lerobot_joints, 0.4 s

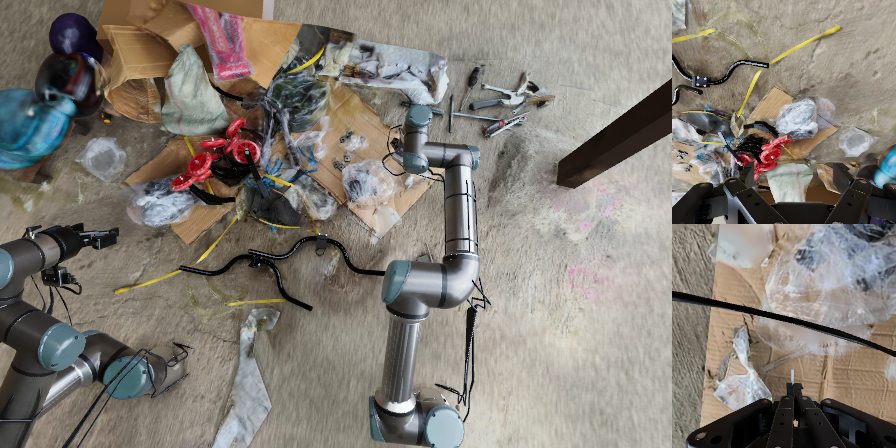R joints 93 -29 35 -98 -91 30, 864 -279 75, 5 -2 -100, 46 89 1, 3. L joints 73 -126 111 -103 -81 -16, 377 515 430, 50 1 -87, -2 100 0, 88. Camera 228 -118 1344, 26 4 -96, 14 -99 0
{"right_j1.pos": 93.1, "right_j2.pos": -29.4, "right_j3.pos": 35.1, "right_j4.pos": -98.3, "right_j5.pos": -91.3, "right_j6.pos": 30.3, "right_grip.pos": 3, "left_j1.pos": 72.9, "left_j2.pos": -125.9, "left_j3.pos": 110.7, "left_j4.pos": -103.0, "left_j5.pos": -81.1, "left_j6.pos": -15.8, "left_grip.pos": 100}

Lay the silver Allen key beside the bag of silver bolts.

{"right_j1.pos": 93.1, "right_j2.pos": -28.5, "right_j3.pos": 34.4, "right_j4.pos": -98.5, "right_j5.pos": -91.6, "right_j6.pos": 30.1, "right_grip.pos": 0, "left_j1.pos": 72.9, "left_j2.pos": -125.9, "left_j3.pos": 110.7, "left_j4.pos": -103.0, "left_j5.pos": -81.1, "left_j6.pos": -15.8, "left_grip.pos": 100}
